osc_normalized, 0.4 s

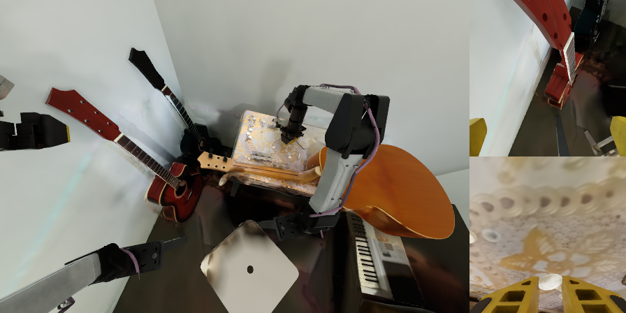R 357 -377 36, -29 -8 -95, 30 -95 -1, 16. L 275 361 309, 46 2 -89, 0 -100 -2, 94. Camera 50 -1 567, 44 -15 -88, -17 -98 9

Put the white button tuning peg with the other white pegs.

[0.104, 0.353, 0.004, -0.002, -0.005, 0.080, 0.95, 0.000, 0.000, 0.000, 0.000, 0.000, 0.000, -1.00]
